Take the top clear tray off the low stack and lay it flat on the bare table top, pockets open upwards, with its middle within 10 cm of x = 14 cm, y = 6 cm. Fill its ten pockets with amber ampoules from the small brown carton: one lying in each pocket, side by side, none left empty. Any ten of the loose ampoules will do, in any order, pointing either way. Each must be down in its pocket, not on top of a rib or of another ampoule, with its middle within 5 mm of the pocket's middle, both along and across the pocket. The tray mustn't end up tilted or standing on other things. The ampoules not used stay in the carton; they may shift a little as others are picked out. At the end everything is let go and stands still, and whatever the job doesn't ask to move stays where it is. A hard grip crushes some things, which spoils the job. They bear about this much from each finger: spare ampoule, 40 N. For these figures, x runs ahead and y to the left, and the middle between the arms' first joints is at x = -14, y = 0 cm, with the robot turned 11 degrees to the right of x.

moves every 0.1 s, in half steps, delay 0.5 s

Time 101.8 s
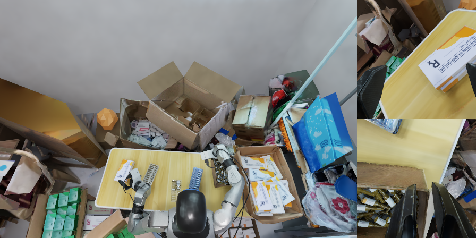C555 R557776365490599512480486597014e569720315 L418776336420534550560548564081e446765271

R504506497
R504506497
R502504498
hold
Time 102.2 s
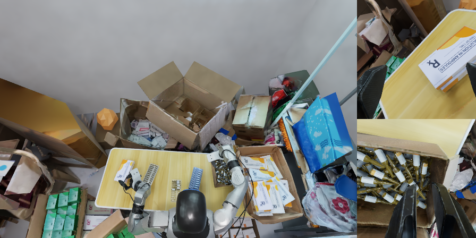C555 R565776363496599510477490597014e573720313 L418776336420534550560548564081e446765271

hold
hold
hold
R500512500
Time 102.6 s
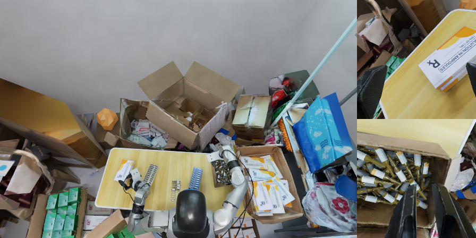C555 R565777363497600509477490597014e573720313 L418776336420534550560548564081e446765271

R500524500
R498532500
R498532502500498500500
R498532502
R501532504
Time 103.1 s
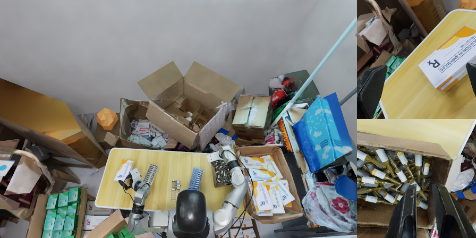C555 R565777363497600509476491597014e573721313 L418776336420534550560548564081e446765271

R500530502502498500500
R500530502
R500532502
R500528502
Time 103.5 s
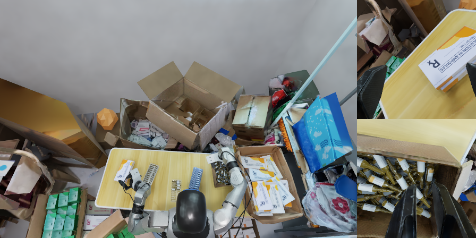C555 R565783363497600508477491597014e572723314 L418776336420534550560548564081e446765271

R502522502
R502518502
R502514502
R502510502
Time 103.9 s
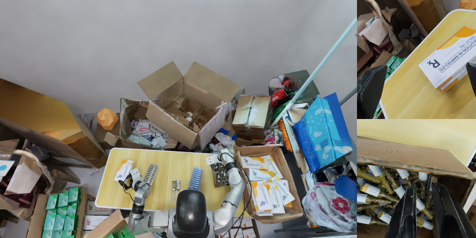C555 R565788363496600508476491597014e571727315 L418776336420534550560548564081e446765271

R502508500500498498495
R502506498500498498495
R501506496498498498493
R499506496498498500494
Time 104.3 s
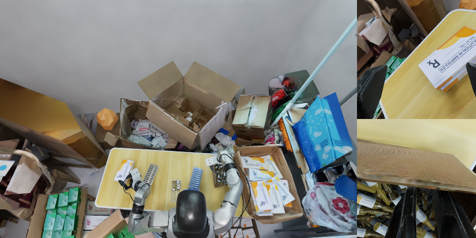C555 R564792363496600509476491597014e569730315 L418776336420534550560548564081e446765271

R501506496498500500495
R499506496498500500495
R499506496498500498495
R501494496498500498504
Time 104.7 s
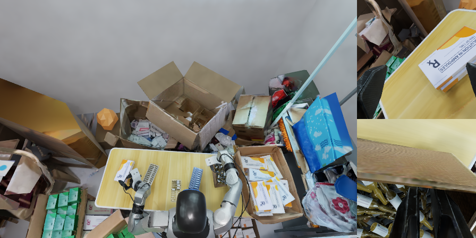C555 R565792364496599510476490597009e569730315 L418776336420534550560548564081e446765271

R501482496
R497476496
R498466502
R495458509
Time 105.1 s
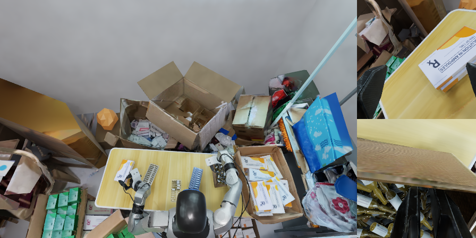C555 R565792364496599510476490596009e569730315 L418776336420534550560548564081e446765271

R495454509
R495454507
R495454507
R493464507
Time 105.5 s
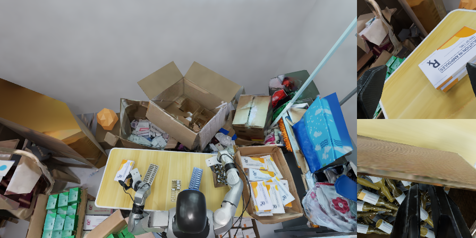C555 R565791362497600507475493596009e570729315 L418776336420534550560548564081e446765271

R489464508506506501500
R489460510508510499500
R489456510510512496500
R491468507506508499500
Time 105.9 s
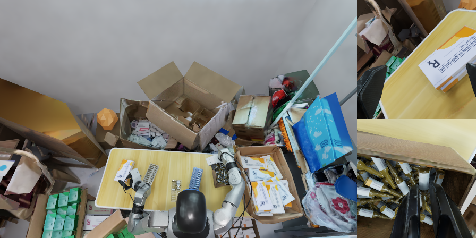C555 R566786362498600507475493596009e571725314 L418776336420534550560548564081e446765271

R495480505504504501500
R495486507
R495486507
R495486507
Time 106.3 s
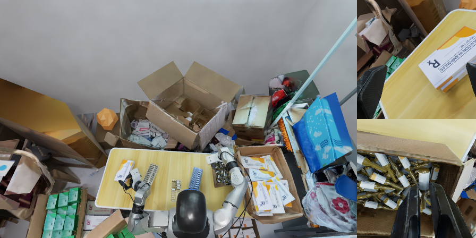C555 R565781362500600509478491597009e573722314 L418776336420534550560548564081e446765271

R495486509
R495488507
R497492507
R496494503
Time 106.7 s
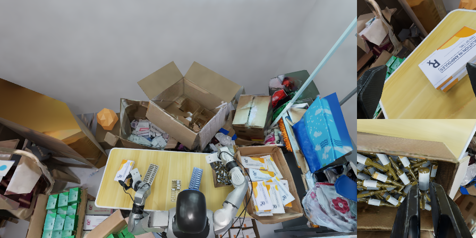C555 R565779362502600509480491598009e573720313 L418776336420534550560548564081e446765271

hold
hold
hold
hold
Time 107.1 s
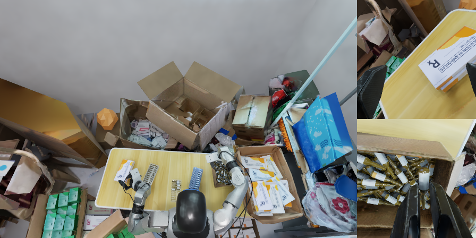C555 R565778363501599511480490597009e573720313 L418776336420534550560548564081e446765271

R463498508501502506500e483498509
R394492519503504516500e453494524
R371492516501506518500e440492528
R422498506498506512500e462496516
R482502501499508504500
R504504501
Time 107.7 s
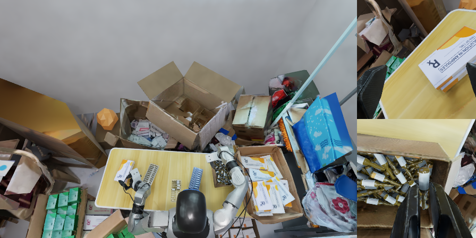C555 R564777363500599511481489597009e572719314 L418776336420534550560548564081e446765271

R502504500
hold
hold
hold
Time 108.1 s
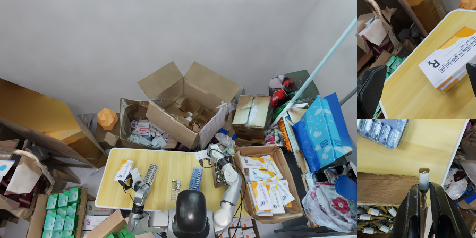C555 R546776365491599511483487598009e565718317 L418776336420534550560548564081e446765271

R492504501e494502503
R464510504501504506500e485506506
R430520503502508514500e469512511
R395532500503514522500e456516513
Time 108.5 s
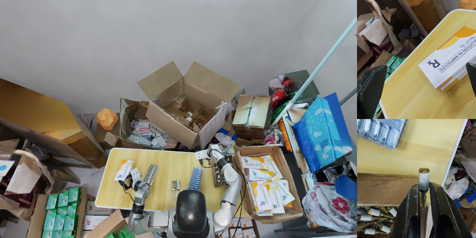C555 R546776365491599512484487598009e565718317 L418776336420534550560548564081e446765271

R375542489502520524500e444522515
R366552471497524521500e431528511
R368560448492526513500e424530506
R376568422487526506500e419532499
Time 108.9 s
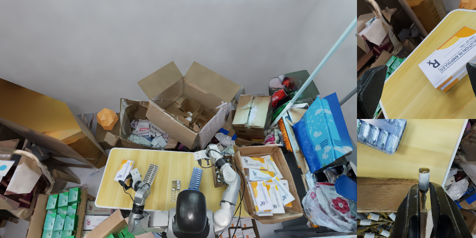C555 R543777366490599512485486598009e562719318 L418776336420534550560548564081e446765271

R397570401483524497500e420532492
R421568383481520485500e423532484
R443560373480512477500e428530479
R466550374482506475500e435526476
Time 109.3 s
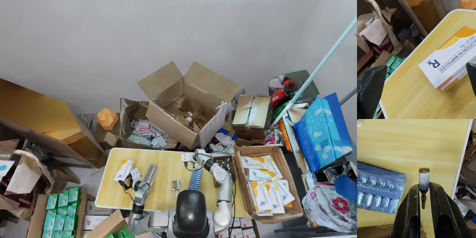C555 R519785363479597514496484599009e552723320 L418776336420534550560548564081e446765271

R486536389486502474500e450520478
R497526407488500476500e462516480
R502516437491498483500e475512486
R505510469495500493500e491508493
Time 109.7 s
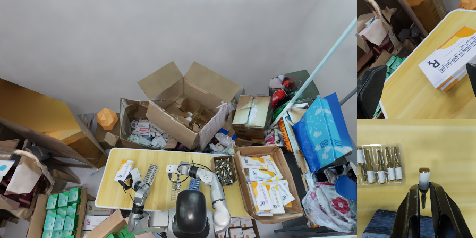C555 R499797344483598508506493600009e537728319 L418776336420534550560548564081e446765271

R504506485
R500506488
R501506492
R500506490
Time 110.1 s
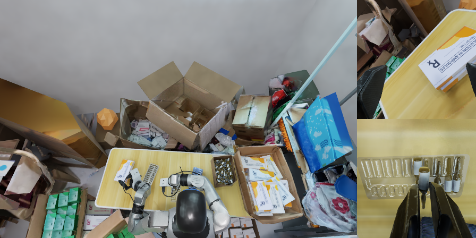C555 R495802326497600501505500600009e527732315 L418776336420534550560548564081e446765271

R501506492
R499504494
hold
hold
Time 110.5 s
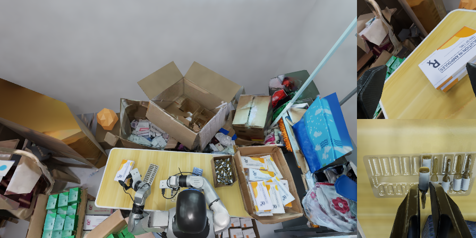C555 R496802324499600500506500600009e526732314 L418776336420534550560548564081e446765271

hold
hold
hold
hold
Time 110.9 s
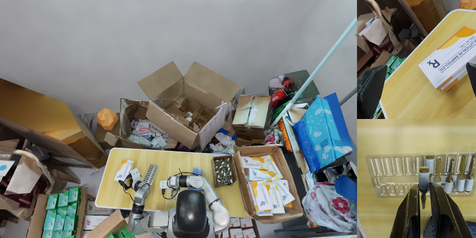C555 R496803323499600499506501600009e526732314 L418776336420534550560548564081e446765271

R500504500
R500508500
R502510500
R503510504
R501508504
R501508506
R501510504
R501508504
R501508506
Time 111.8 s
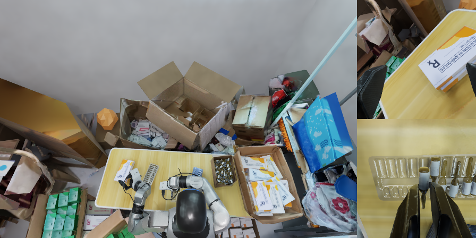C555 R496805322499600497506503600009e526733314 L418776336420534550560548564081e446765271

R501508506
R501510504
R501506504
R503504506
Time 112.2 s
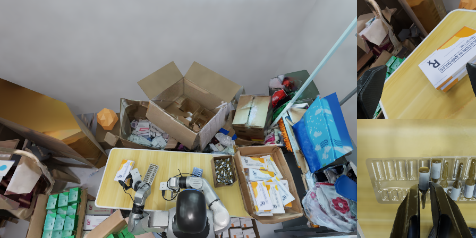C555 R496806322499600498506502600009e526734313 L418776336420534550560548564081e446765271

R503502506
R501502504502500500514
R501502504502500500505
R501500504
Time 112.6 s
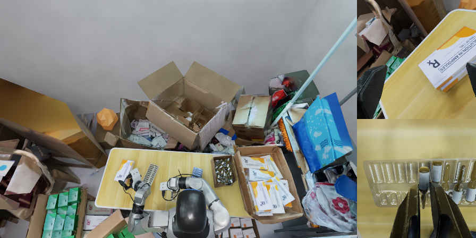C555 R496808322499600498506502600009e526735313 L418776336420534550560548564081e446765271

hold
hold
hold
hold
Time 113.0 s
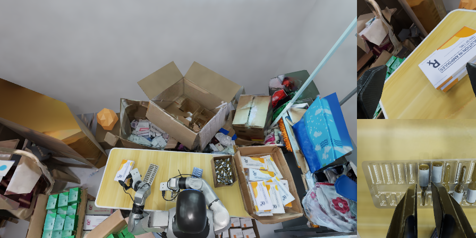C555 R496808322499600498506502600015e526736313 L418776336420534550560548564081e446765271

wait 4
R505492505e505494505
R516470514498504500500e517476516
R527438520494508499500e531450528
R535404517490510502500e545422531
R539378504486508504500e557404527
R543362487487504506500e565392516
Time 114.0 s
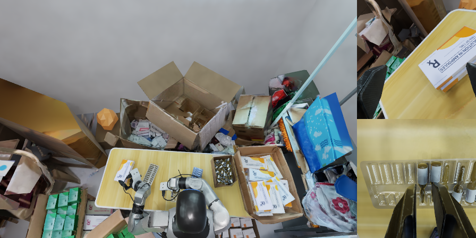C555 R496808323499600498506502600014e526735313 L418776336420534550560548564081e446765271

R539362467487498506500e563394500
R535374452489494506500e559404487
R531400451490494504500e548424480
R520434460492494503500e532452485
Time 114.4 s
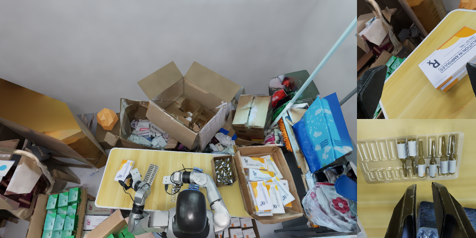C555 R502796329499600499511501599014e532726317 L418776336420534550560548564081e446765271

R506470475494496503500e515478492
R498488486
R495494495
R496494499
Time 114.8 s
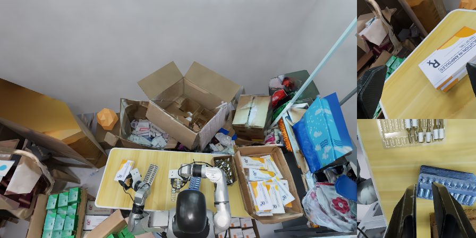C555 R510772327497600496512504599014e543708318 L418776336420534550560548564081e446765271

R496494501
R496494501
R496496499
R496496499
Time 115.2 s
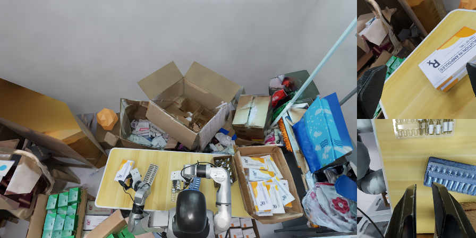C555 R513767323497600493509507599014e547703316 L418776336420534550560548564081e446765271

hold
hold
hold
hold
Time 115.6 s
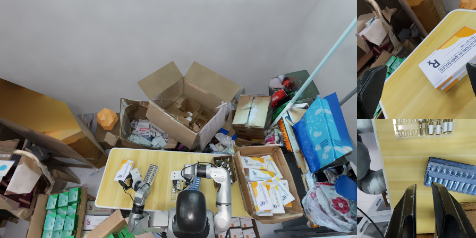C555 R513766323496600493509507599014e547703316 L418776336420534550560548564081e446765271

R505500507500506500500e504502501
R520502525502518502500e521506503
R546508547503534506500e545512503
R577518565503550506500e569520501
R609526572505564505500e584526495
R639536571506574499500e593530485
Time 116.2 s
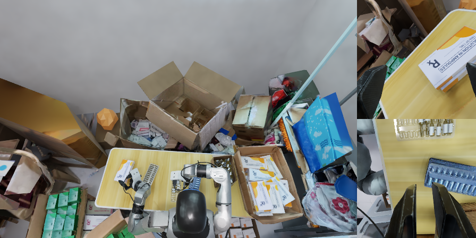C555 R512766323496600493510507599014e548703316 L418776336420534550560548564081e446765271

R669542556507580493500e595532473
R685548531504580487500e591530461
R693548504501578484500e586526452
R683544479499570482500e571522448
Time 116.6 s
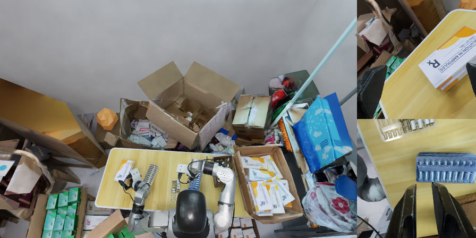C555 R521767332490599497533507594014e556705316 L418776336420534550560548564081e446765271

R662536462497560482500e557518450
R627528458495546483500e540512459
R580518469496528486500e523508476
R538510482497512492500e509504491
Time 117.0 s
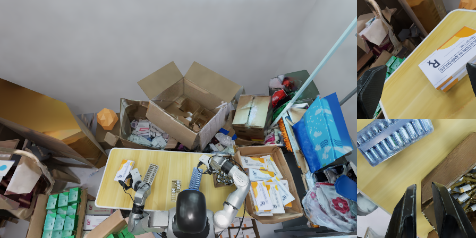C555 R553774341495600505575501566014e573710310 L418776336420534550560548564081e446765271

R513508490
R503506493
R501506494
R501506494
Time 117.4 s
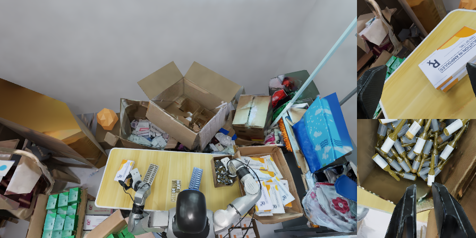C555 R580779336507600505593492535014e584713302 L418776336420534550560548564081e446765271

R501506494
R501504494
R501504496
hold
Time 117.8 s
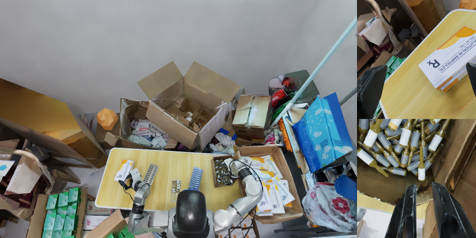C555 R583780335509600504594490531014e585713301 L418776336420534550560548564081e446765271

hold
hold
hold
R500512502
R501524504
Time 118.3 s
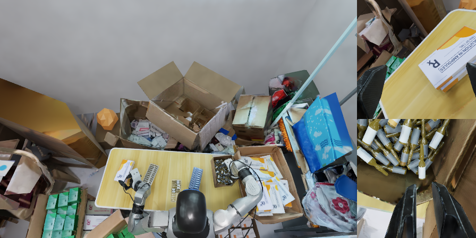C555 R583780334509600503594491531014e585713301 L418776336420534550560548564081e446765271

R503530506
R505530507
R507530509
R505518507
R505518507
R505524505
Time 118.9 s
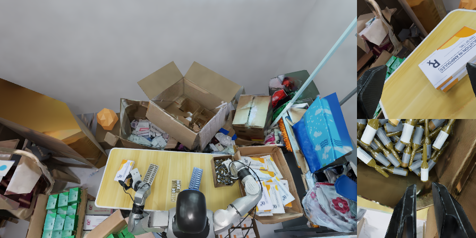C555 R583783334508600502594491532014e585715302 L418776336420534550560548564081e446765271

R507520505
R507514505e504520499
R506514501e504520497
R501508506
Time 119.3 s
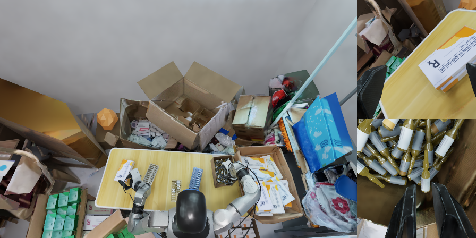C555 R583788335508600502594492532014e584717303 L418776336420534550560548564081e446765271

R503506506
R503504504502498500495
R502504502500498500495
R502504502500498498493
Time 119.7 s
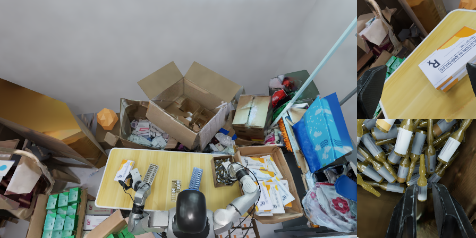C555 R583792335508600502595492531014e584720303 L418776336420534550560548564081e446765271

R504504499500500498494
R504504499500500498495
R504504499500500498495
R504504499500500498495
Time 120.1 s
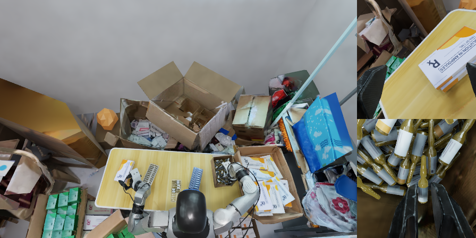C555 R583792335507600503595492532011e584721303 L418776336420534550560548564081e446765271

R504492497500500498504
R504480497
R502474498
R497468505
R491466509502498502500
R488464512
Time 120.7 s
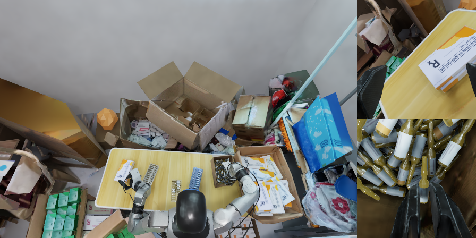C555 R583792336508600503595492532009e584721303 L418776336420534550560548564081e446765271

R485464510
R485464510502498502500
R485464510
R486464512502496502500
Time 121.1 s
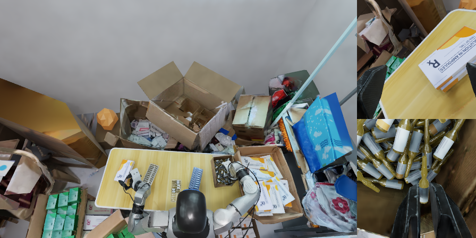C555 R583789335509600502594490532009e584719303 L418776336420534550560548564081e446765271

R489472508
R486476512
R480478517502498502500
R477474522504496501500
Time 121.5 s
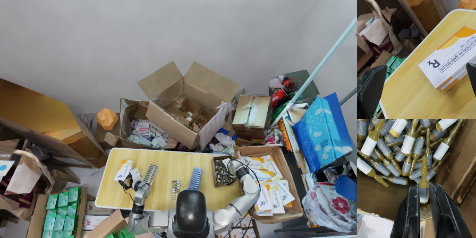C555 R582784337509600504594491534009e584717303 L418776336420534550560548564081e446765271

R477474520
R477472520502496502500
R475472520
R477472520502496502500
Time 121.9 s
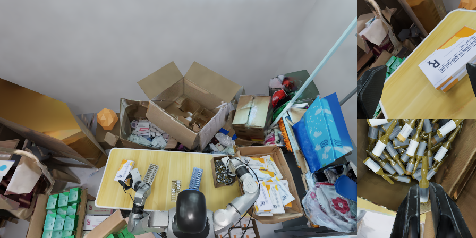C555 R580780338508600504593491535009e583715304 L418776336420534550560548564081e446765271

R485476519
R492482513
R497488509
R499492506
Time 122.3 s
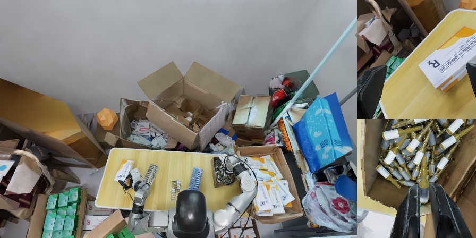C555 R575776342508600505592491538009e580714307 L418776336420534550560548564081e446765271

R499492506
R499492506
R499492504
R501492504
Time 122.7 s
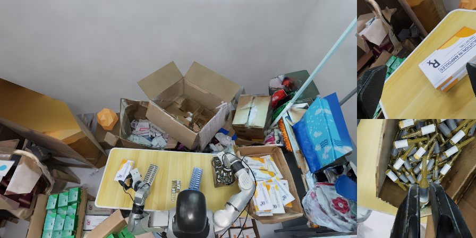C555 R573774344507600505592492539009e578713308 L418776336420534550560548564081e446765271

R498494502
hold
hold
hold
hold
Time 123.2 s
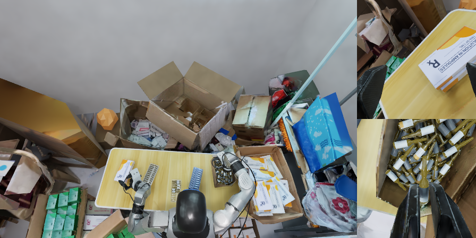C555 R572773344507600505592492539009e578712308 L418776336420534550560548564081e446765271

R494502501500498502500e500500500
R481508505500490500500e493504507
R457514511500482500500e480508517
R431524515498472498500e466512528
R411532514496464499500e453516536
R392538509496456499500e441518538
R383540500496452499500e433520535
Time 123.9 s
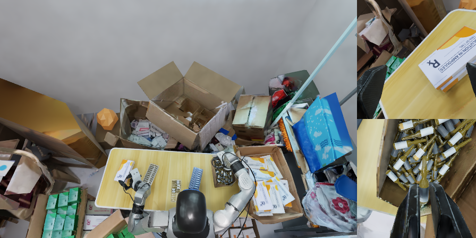C555 R572773344507600506591491540009e577712309 L418776336420534550560548564081e446765271

R373542490496448499500e424522532
R365544477496446501500e417524527
R365546465496444501500e414526518
R367544450496444501500e412526510
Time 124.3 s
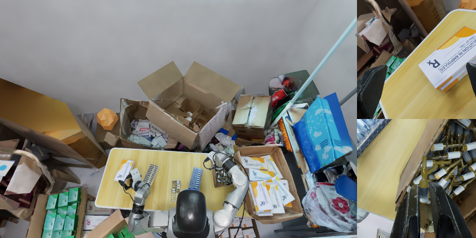C555 R559777346506600505582492557009e570715314 L418776336420534550560548564081e446765271

R375542439496446503500e413526502
R388538433496450503500e420524494
R401534427496454503500e427522489
R416530428496460503500e437520486
